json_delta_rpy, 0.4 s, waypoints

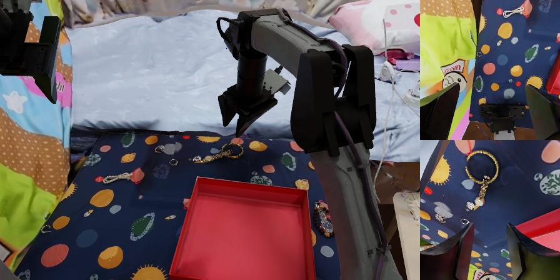R 458 -71 113, 20 -1 -98, -81 -57 -16, 43. L 273 276 312, 50 2 -86, -1 -100 -3, 87. Camera -160 2 549, 79 -2 -61, -2 -100 0

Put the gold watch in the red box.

{"right": {"position": {"x": 12.5, "y": 28.4, "z": -54.2}, "rotation": {"roll": 2.2, "pitch": 7.6, "yaw": -12.0}, "grip": 0.48}}
